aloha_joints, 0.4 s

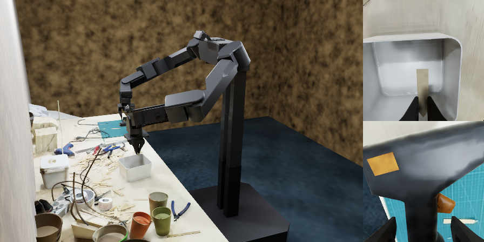R joints -51 45 67 -67 -37 59 54, 558 -323 91, 3 2 -100, 99 -11 3, 52. L joints 59 -32 -73 59 52 -54 -65, 606 214 115, -2 -9 -100, -99 -15 4, 8. Torso joints 40. Base. Camera 890 1646 795, -31 -89 -34, -94 33 0
[1.030, -0.562, -1.276, 1.038, 0.915, -0.938, -1.133, 0.08, -0.894, 0.790, 1.175, -1.176, -0.641, 1.026, 0.948, 0.52, 0.040, 0.000, 0.000, 0.000]

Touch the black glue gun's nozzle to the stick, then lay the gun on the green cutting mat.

[1.039, -0.557, -1.289, 1.024, 0.892, -0.932, -1.151, 0.04, -0.882, 0.790, 1.174, -1.105, -0.581, 1.036, 0.876, 0.11, 0.040, 0.000, 0.000, 0.001]
